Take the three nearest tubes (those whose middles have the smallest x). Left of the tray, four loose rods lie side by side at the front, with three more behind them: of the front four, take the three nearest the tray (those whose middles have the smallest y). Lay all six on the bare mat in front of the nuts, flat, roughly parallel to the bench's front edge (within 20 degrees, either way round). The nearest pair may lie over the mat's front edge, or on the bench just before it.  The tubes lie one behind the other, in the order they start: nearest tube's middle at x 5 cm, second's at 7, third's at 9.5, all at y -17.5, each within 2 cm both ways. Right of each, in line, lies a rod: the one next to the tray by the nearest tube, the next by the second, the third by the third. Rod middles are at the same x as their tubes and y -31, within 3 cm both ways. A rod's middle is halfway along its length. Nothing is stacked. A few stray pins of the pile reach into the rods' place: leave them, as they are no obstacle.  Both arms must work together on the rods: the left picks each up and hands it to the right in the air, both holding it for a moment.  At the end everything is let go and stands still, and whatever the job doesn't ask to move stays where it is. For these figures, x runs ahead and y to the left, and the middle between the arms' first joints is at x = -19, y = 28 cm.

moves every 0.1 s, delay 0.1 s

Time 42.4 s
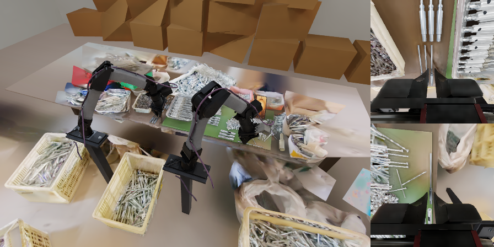C545 R580707417543589485470499404017 L454708474509594532594502467016

hold
hold
hold
hold
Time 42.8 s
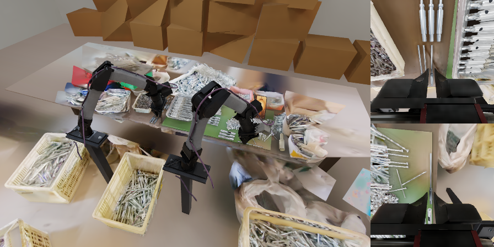C545 R580707417543589485470499404017 L454708474509594532594502467016

R503489502502500497500 L500502500
R505478503504500493500 L500504500500500501500
R513464504506501490500 L499504500500500501485
R521451505508501486500 L500504500500500501485
R516448506509496489500 L499504500
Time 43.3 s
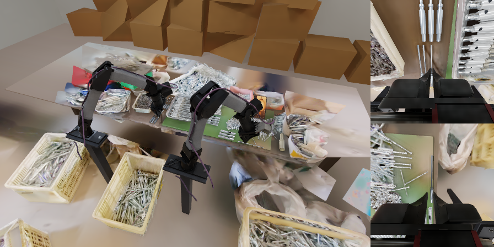C545 R581704418547588487470502405017 L454708474509594532594502467004

R510447505510491492500 L499503500
R487455511511483498500 L502487501501500497500
R467465518512477503500 L505471502502500493500
R455470524513474504506 L503459505501501489498
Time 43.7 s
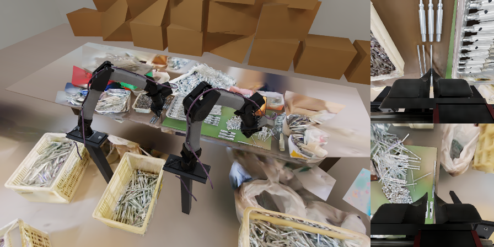C545 R581692418552586497477511403017 L454708474509594532594502467003

R448477526513473505506 L500447509499501486498
R445479530514473504507 L508420513495506478498
R445478532515472504500 L516402516491510471498
R444478530515473504506 L538421516486514471498
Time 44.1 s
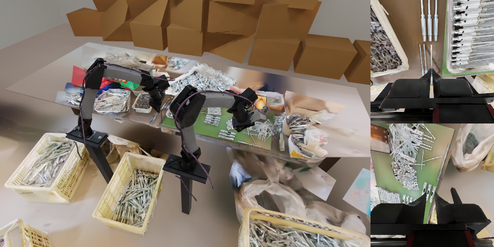C545 R567686424547587518497522402024 L455697476520594529594490466003

R444478530515473504505 L560444510483518472498
R443478529515473504506 L574467493481521474498
R442478529515473504500 L578488479479523477498
R442478528515474504505 L574488465479522476498
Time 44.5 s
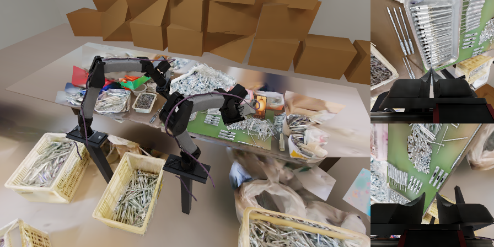C545 R551680431538584539518534408032 L474682482548587513583461459003

R441479527514476504500 L573476458479521472498
R441482526514476505506 L567466448480520472498
R442485526514476505500 L562464440480519473498
R451493522513477506505 L555470445481517477498
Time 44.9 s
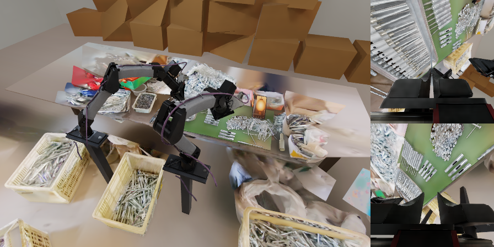C545 R535675439525579556538545419038 L497682473568573490562435456003

R460497520513479505500 L549475454481515480498
R470507517509482506500 L544483465482513481498
R475514514506484507500 L539489471483513482498
R480513510503488505500 L522504476486511490498
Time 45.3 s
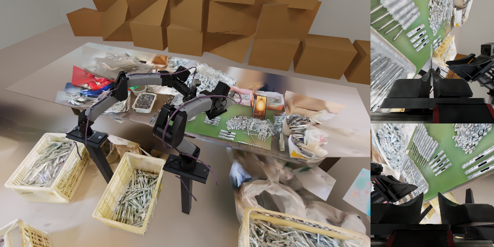C545 R527677445512574566548555431042 L516681461579553471541418460003

R482510507502491504500 L508516479488509495498
R486501506503493502500 L501511484492507497498
R489497504503494502500 L498506487494505498498
R490497503503495502500 L498500490496505498498
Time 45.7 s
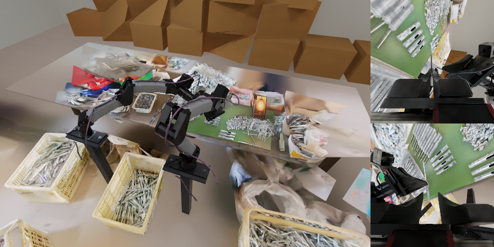C545 R524681446506574567549556433042 L521688457581546463534412466003

R490497503503495502500 L497496491497504499498
R490497503503495502500 L498491492498504498498
R491496503503495502500 L498491493498504498498
R492496502502496501500 L498491494498504498498
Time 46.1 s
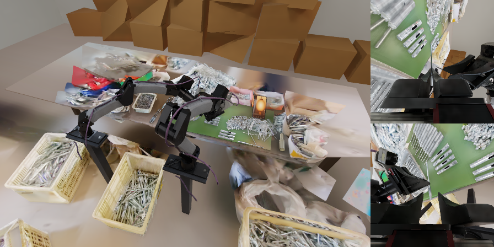C545 R523681446505574567550557434042 L521690457580546462535412467003

R495497501502497500500 L498491494498504498498
R497498500 L498492495498503498498
R499498500 L499493497499502498498
R500498500 L499494498
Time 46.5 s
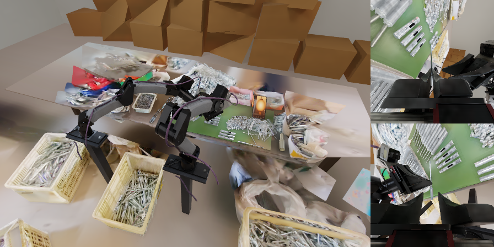C545 R521680447502573569550559436042 L521689455580545459533411468003

R501498500 L500495499
L500496500
L500496500
L500496500
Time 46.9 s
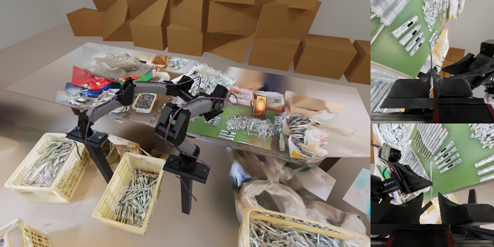C545 R521680447502572569551559437042 L521689455580544458533411468003

L500495500
L500494500
L500494501
L500493501
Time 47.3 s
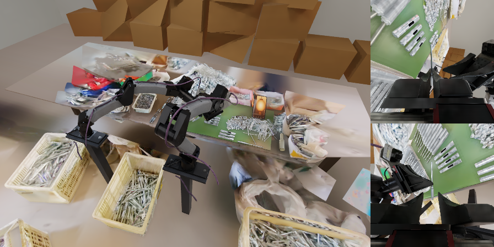C545 R521680447502572569551559437042 L520690455579544458533411468003

L501492501
L501492501
L501492501
L501492501
L501492501
L501493501
L501494501
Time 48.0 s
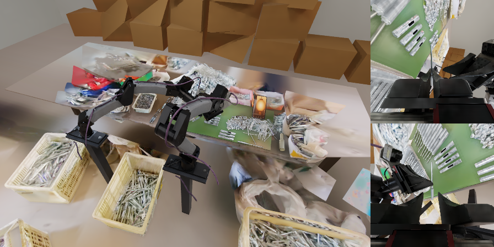C545 R521680447502572569551559437042 L520690455579544458533411468003

L501496501
L501498501
L501498501
R496499500502500498500 L501498501
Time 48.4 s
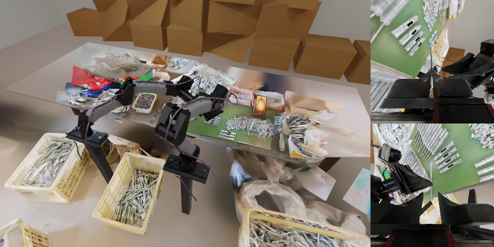C545 R521680447502572569551559437042 L520689455580544458532411468003

R492499501504499497500
R485509500503499497500
R481521500500499500500
R483532500496500503500
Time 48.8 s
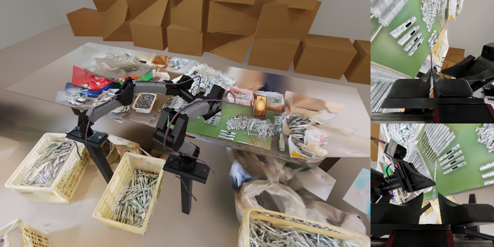C545 R518679448502567574557560444042 L521688455580543458532411468003

R488535502493502505500
R492529502493503505490
R495523500494504504490
R498515499496504502494
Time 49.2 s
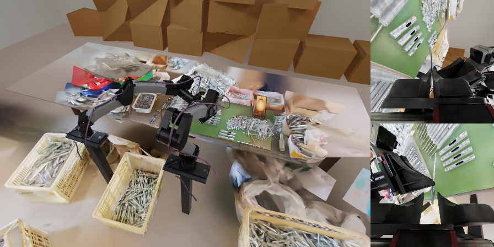C545 R514687449500569572557559443035 L521688455580543458532411468003

R499511498496503502500
R500510497496503502500
R500509497496502502500
R499509497497502502500
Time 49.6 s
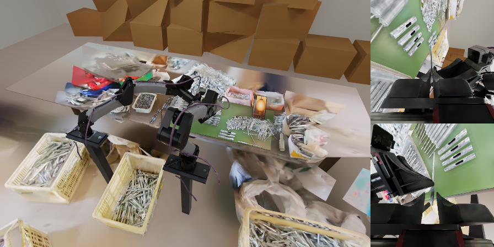C545 R514688450501570572556559442032 L521688455580544459532411468003

R499509497497502502500
R499507498497502502500
R500504499
R500502499
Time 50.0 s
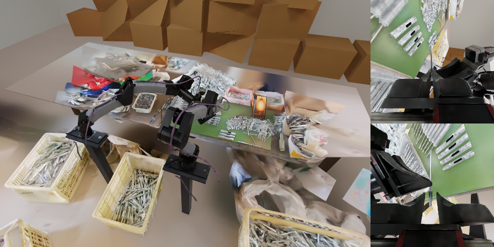C545 R514690449501571570554559440032 L521688455580544459532411468003

hold
hold
R499500500500500500468
R499500500500499500468
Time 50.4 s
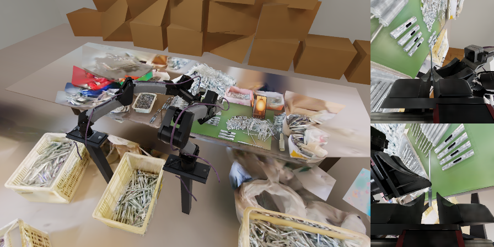C545 R514690449501572570554558439023 L521688455580544459532411468003

R499500500500499500487
R500500499500500500492
R500500499500500500492
R500500499500500500492
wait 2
L500501500500500500530
L500501500500500500530
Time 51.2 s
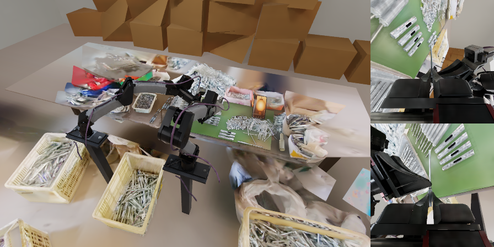C545 R514690449501572570554558439009 L521688455580544459532411468007

L500501500500500500520
hold
R513491501503501498492 L494485508501499498500
R525484501505502497492 L489469516501499496500
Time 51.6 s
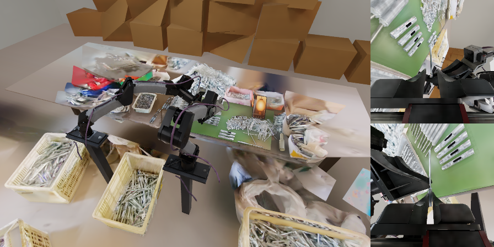C545 R514690449501572569553558439009 L521688455580544459532411468032

R542486494500507496492 L477467519503498498500
R552488489496512496492 L468470522504497499500
R565489485491518494492 L455484525509494506500
R574491480487523493492 L447500525514490513500
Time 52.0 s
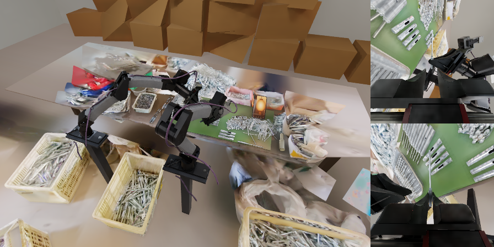C545 R526690444509576565545555429009 L514680458581545461533412467032

R582493477484527492492 L441511525518487519494
R585495474482530491492 L440514527521486521494
R586496472481531491492 L439516531523485521493
R587496470480533492492 L438517534524484521500
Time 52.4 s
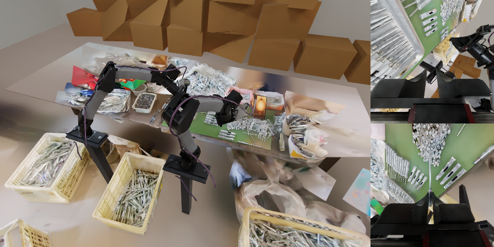C545 R548691437527585544525538411009 L495680462572565477555426461026

R587498468481533492492 L435518535524484523495
R587500467481533492492 L433519535524484524500
R570507474482531492492 L432520536523484523495
R556513482482529492492 L431522536522485522500
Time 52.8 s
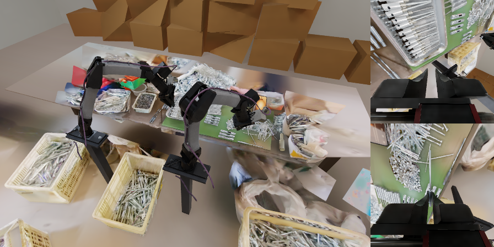C545 R572693428540590515497517402009 L475682468556583501575450458020

R529522484484524495492 L439525530521486523495
R514528484486521497492 L448528523520486524500
R506523490491513497492 L469531518518488521500
R505521495495508497492 L484533515516489519500
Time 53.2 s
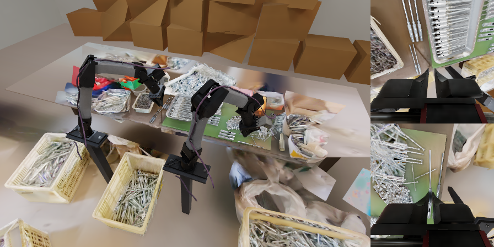C545 R580701423542590491475502403009 L458687475536591523589475461015

R504518497497505498492 L487538508510492516500
R503515498497503499492 L483546505505494515500
R503511499498502499492 L483536504502496511500
R503507500 L485528502501497508500
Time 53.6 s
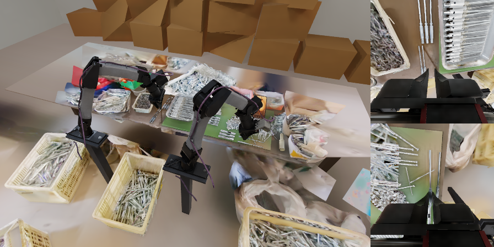C545 R580706422542590487471500404009 L456693476523591533593489465015

R503505500 L489524501501498507500
R503505500 L489522501501498507500
R503505500 L490522500500498506500
R503505500 L490522500500499506500
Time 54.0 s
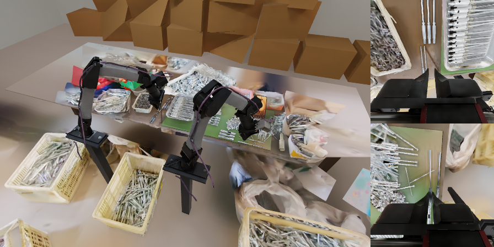C545 R580706422543589487471500404009 L455695477522591534593491466015

R502504500 L492519499500499506500
R501503500 L495511500500499504500
L498504500
hold
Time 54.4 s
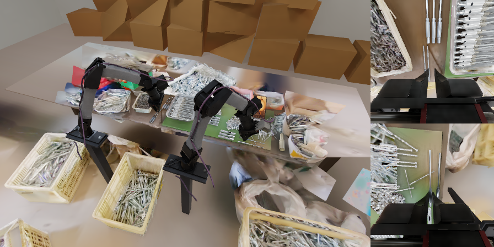C545 R581707422543589485470499405009 L453700477517592534594495467015

hold
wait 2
R500500500500500500514 L497508499499500502500
R500501500500500500508 L496516498498500504500
R500500500500500500506 L495523498498500506500
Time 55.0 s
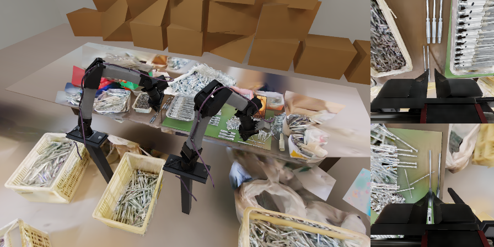C545 R581707422543589485470499405014 L452700477516593534594496467015

L495525498497500506500
L496519498498500505500
L498512499499500503500
L500505500
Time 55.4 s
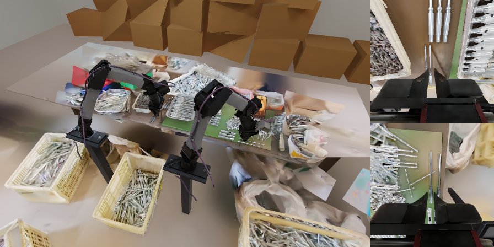C545 R581707422544589485470499405017 L450708476509594532594502467015

L500502500
hold
hold
R502489501502500497500 L500503500
R504477503504500494500 L500505500499500501500
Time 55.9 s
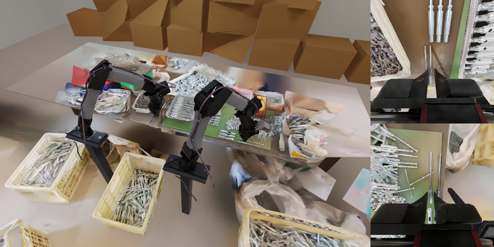C545 R581707422544589485470499405017 L450708476509594532594502467015

R512463504506501490500 L500504500
R521450506509501487500 L501504500
R517447505510497489500 L501504500499500501485
R511447505511492493500 L500504500499500501485
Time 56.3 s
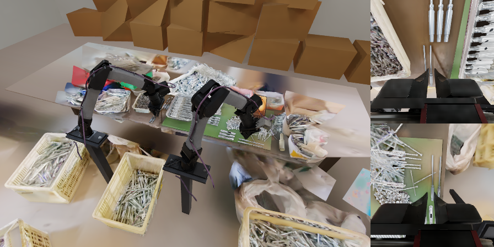C545 R583701423548587488470504405017 L450708476509594532594502467010

R488455508511484498500 L501504500
R470463512512478502500 L500504500
R457469517513475503506 L504487502501500496500
R449476518514474504506 L507471503503500492500
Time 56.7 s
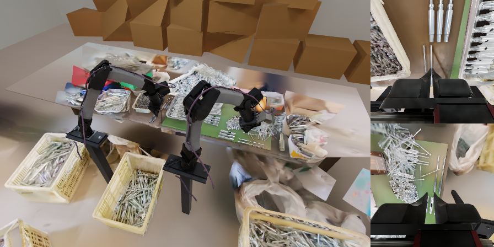C545 R579690425550586502482513403018 L450709476509595532594502467003

R447478523514473504507 L504458506501501489498
R446477525515473504500 L501446509500501485498
R446476525515474503506 L510418512495506476498
R446477524516474503500 L518399516491511470498
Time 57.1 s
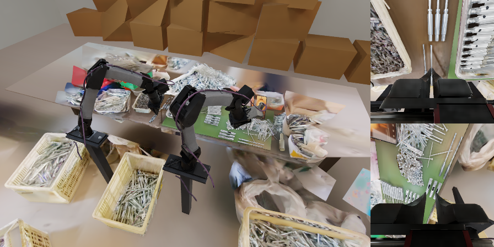C545 R563685429544587524504525403026 L451702476514594531594497467003

R445476523516474503506 L542419514486514470498
R445477522516474504500 L565443508484518470498
R443477523515475504506 L578467490482521473498
R443478523514477503500 L581486477480522477498
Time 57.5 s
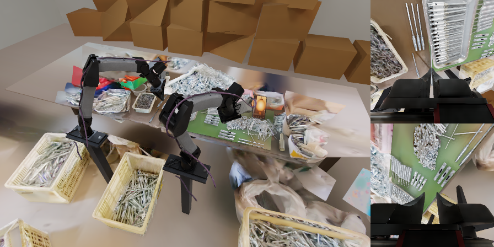C545 R547679435534584544524537410033 L465682483542589519586467461003

R444481522514477503505 L579483466480521475498
R445484521515477504500 L578471460481520471498
R454491519514478505505 L572461447481519470498
R463495518514479504500 L566460439480518472498
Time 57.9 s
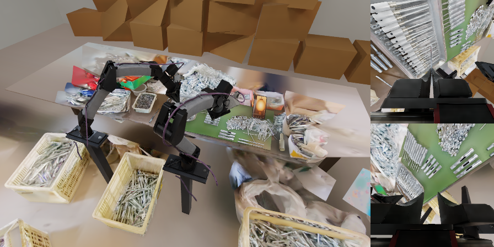C545 R531676441520578559542548423039 L490685478562578495569443456003

R474505515510483505500 L556465443481516476498
R479513513506485506500 L551470452481515478498
R484511510504489505500 L545478463483513481498
R487508508503492503500 L542483470484512482498
